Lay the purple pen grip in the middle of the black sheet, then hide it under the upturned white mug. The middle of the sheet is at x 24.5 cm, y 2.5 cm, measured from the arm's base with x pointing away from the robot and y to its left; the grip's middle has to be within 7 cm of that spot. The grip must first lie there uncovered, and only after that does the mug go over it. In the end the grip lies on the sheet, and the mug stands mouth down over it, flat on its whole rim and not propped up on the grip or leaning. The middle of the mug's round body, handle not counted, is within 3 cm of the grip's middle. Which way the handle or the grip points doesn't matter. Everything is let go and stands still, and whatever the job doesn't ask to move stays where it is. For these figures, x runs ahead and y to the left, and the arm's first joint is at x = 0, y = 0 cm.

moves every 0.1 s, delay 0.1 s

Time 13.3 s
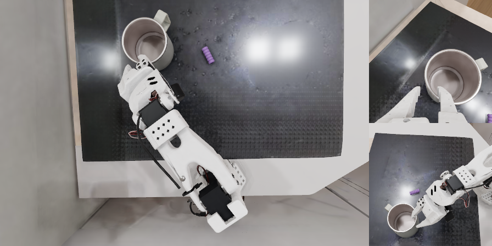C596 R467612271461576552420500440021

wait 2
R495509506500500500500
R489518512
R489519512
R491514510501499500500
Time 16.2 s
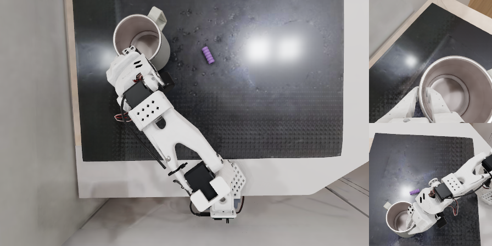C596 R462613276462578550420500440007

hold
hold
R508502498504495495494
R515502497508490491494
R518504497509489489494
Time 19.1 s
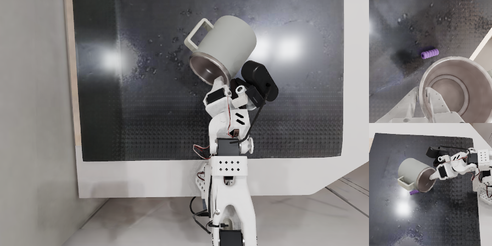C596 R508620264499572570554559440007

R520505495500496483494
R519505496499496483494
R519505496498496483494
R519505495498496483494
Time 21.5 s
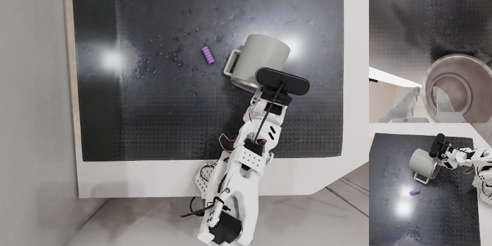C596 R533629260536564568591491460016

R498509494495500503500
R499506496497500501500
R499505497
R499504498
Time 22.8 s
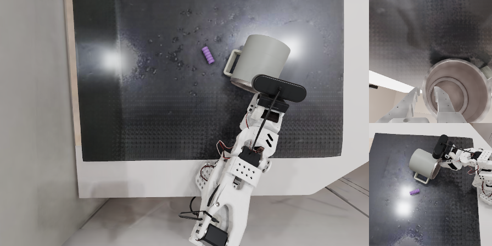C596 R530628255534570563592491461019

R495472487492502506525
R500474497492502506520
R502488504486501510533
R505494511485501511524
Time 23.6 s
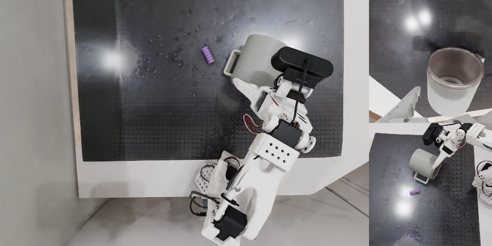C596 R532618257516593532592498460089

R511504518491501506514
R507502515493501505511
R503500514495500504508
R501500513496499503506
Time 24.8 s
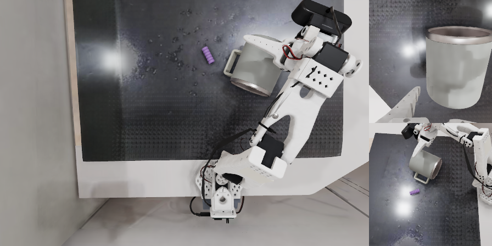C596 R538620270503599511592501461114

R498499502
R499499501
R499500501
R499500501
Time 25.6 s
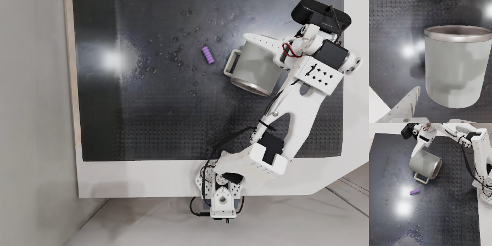C596 R538620271503599511592501461114

R500512503498500501500
R501524506496499502500
R501527506496499502500
R502522506497499502500
R502515505
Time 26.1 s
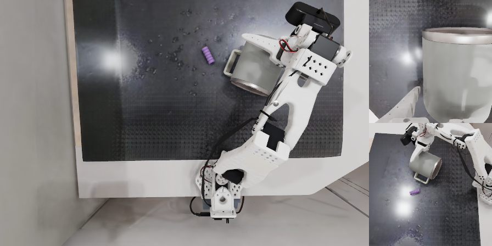C596 R538629272500600505592502461114

R501511503499500501500
R500505502499500500460
R500502501500499500460
R500500500501500500460
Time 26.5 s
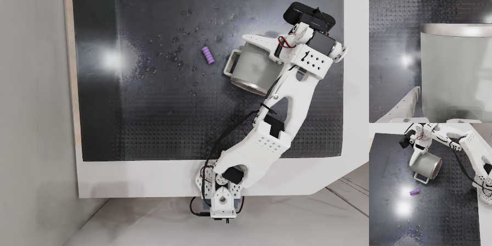C596 R538632274499600504592502462096

R501501499500500500460
R500502499499500500460
R500503499499500501460
R501496499502500499490
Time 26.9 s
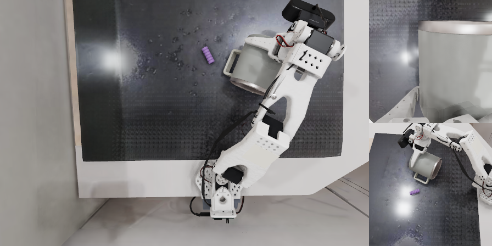C596 R537631274500600505593502463086

R501490499504500498490
R500479500508500496490
R501473501511500494490
R503476504510500495490
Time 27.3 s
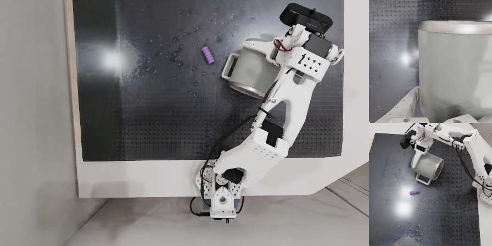C596 R536630272500600505593502463086

R503484504507500496490
R502492503504500498490
R502492503504500498490
R502491503504500498490
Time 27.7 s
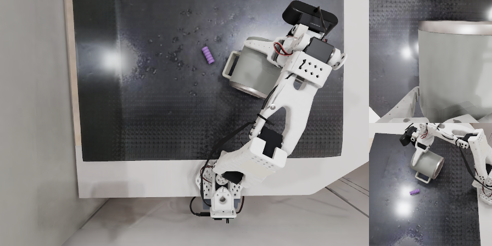C596 R537627273502600509593502463086

R502491504504500498490
R502493503503500498490
R501495502
R501497501
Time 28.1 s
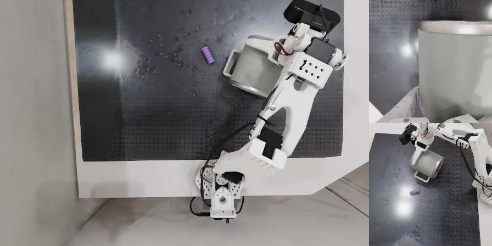C596 R537626273503599512593501463086

R500498501
hold
hold
hold
hold
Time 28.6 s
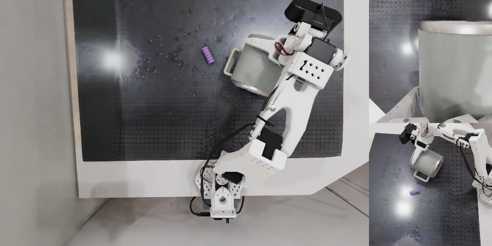C596 R537625273504599513593501462086

hold
R495492501507498497490
R489483503514497493490
R486480502516496493490
R483483502516495493490
R485487502516495494490
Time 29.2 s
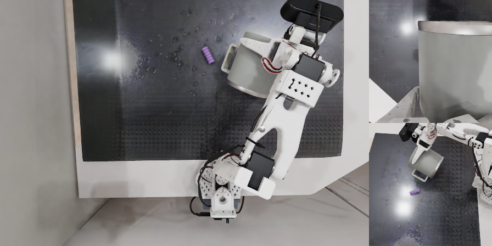C596 R534618274512594532594500466086

R485489503516495494490
R485492503516496495490
R485493502517495495490
R486495502517495495490
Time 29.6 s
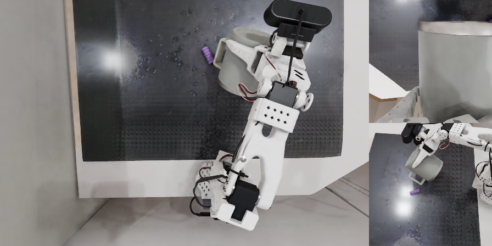C596 R529613276517582555596499472086

R486497503517495496490
R485499503517495496490
R485499502517495497490
R485499502517495497490
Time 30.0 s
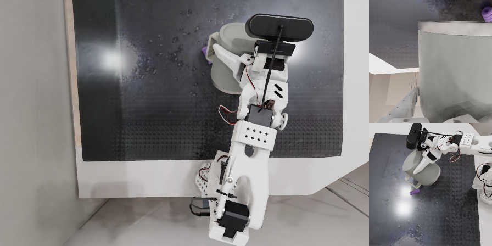C596 R523612277518564575598498478086

R486500503518495497490
R486500502518495498490
R485500501517495498490
R485500502517494498490
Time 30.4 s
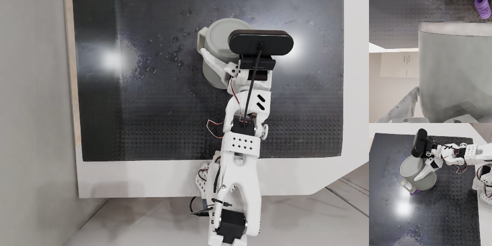C596 R518611278514541590599498485086

R486500502517494499490
R486505501514495500490
R486508500513494501490
R489514500509496501490
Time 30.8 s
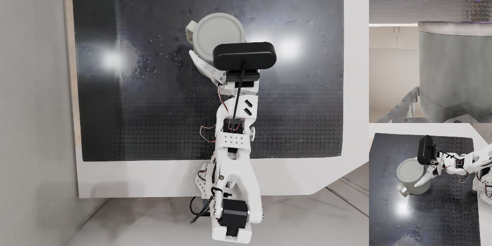C596 R513609280508514599600499492086

R493521499503497501490
R496517499
R497513499
R498510500
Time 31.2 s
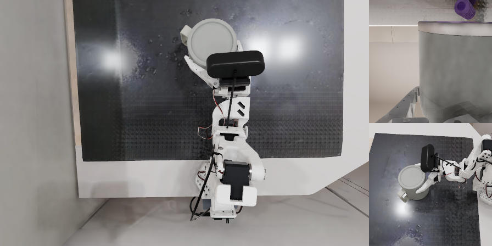C596 R510615279505509599600499495086

R499511500
R499509500
R499506500
R499507500
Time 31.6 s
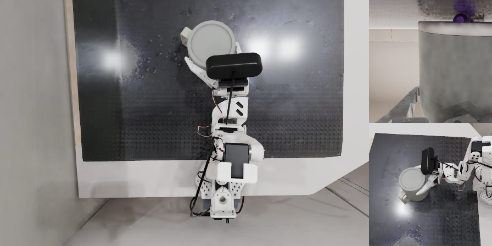C596 R510618279505508600600500495086

R499509499
R499511499
R499508499
R499507498
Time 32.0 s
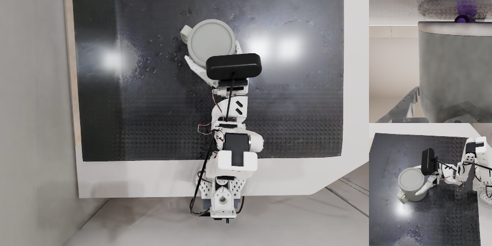C596 R510618280505504600600500495086

R499506498
R499506498
R499506498497500500490
R499506498497500500490
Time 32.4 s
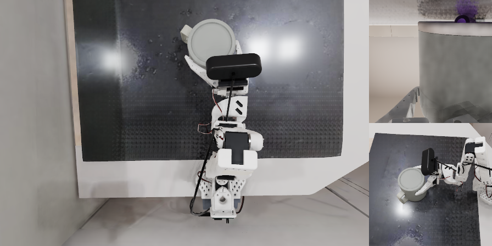C596 R510618280505503600600500495086

R499505498
R499505498
R500504499
R500503499
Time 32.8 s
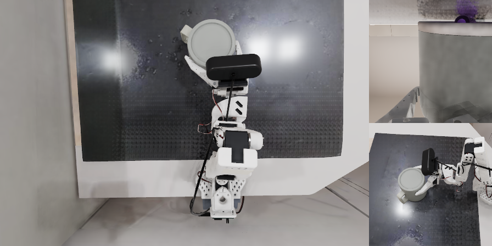C596 R510618280505503600600500495086

R500503499
R499503499
R500502500
R500502500
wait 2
R500501500499500500519
R500501500499500500519
R500500500500500500517
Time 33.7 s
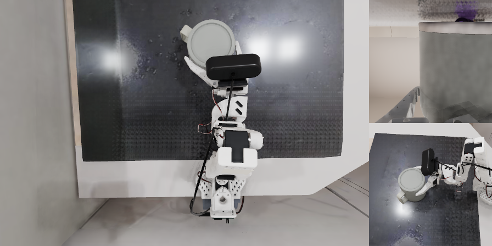C596 R510619280505506600600500495093

R500495501503500500506
R500495500
R500496500
R500497501
R504490499497501500500
R507482497493503501500
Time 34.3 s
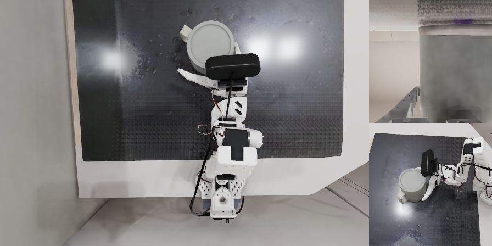C596 R510620280505509600600500495104

R507474492491503501500
R506471489490503501500
R505468482487503501500
R505463475485503501500
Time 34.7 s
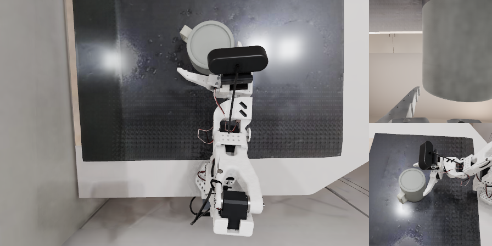C596 R511612278506522597600500494104

R504470480490502501500
R503477486497502501500
R502488496
R502498499
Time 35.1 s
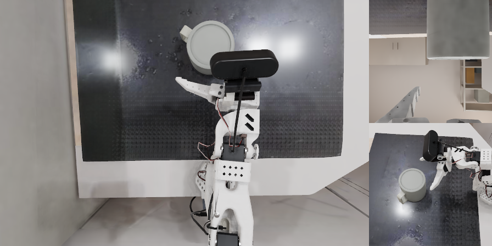C596 R512605272506534594600500493104

R502499499
R502499499
R502499500
hold
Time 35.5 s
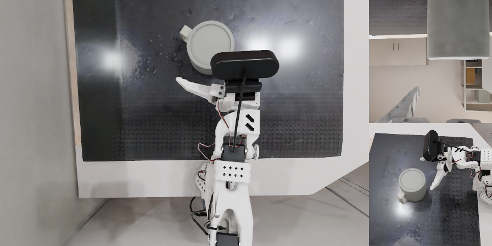C596 R512605272507534594600501493104

hold
hold
hold
hold
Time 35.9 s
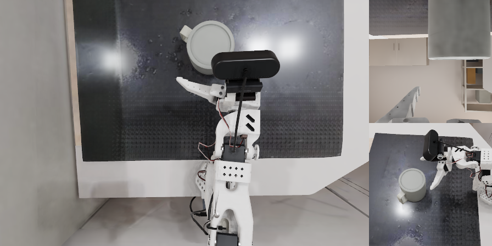C596 R512605272507534594600501492104

hold
hold
hold
hold
